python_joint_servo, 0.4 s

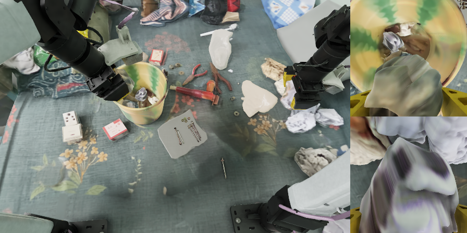R joints -21 109 88 -69 4 76, 327 -396 106, -2 -6 -100, -99 12 2, 74. L joints -16 97 87 -65 16 45, 336 118 180, 16 -33 -93, -89 -46 0, 58. Camera 48 18 552, 45 -9 -89, -9 -99 6
right.servo_j([-0.364, 1.899, 1.535, -1.211, 0.066, 1.325])
right.gripper.move(0.074)
left.servo_j([-0.276, 1.686, 1.519, -1.141, 0.274, 0.782])
left.gripper.move(0.058)

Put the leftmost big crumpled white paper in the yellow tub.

right.servo_j([-0.363, 1.888, 1.545, -1.223, 0.069, 1.328])
right.gripper.move(0.050)
left.servo_j([-0.318, 1.923, 1.781, -1.286, 0.421, 1.166])
left.gripper.move(0.032)
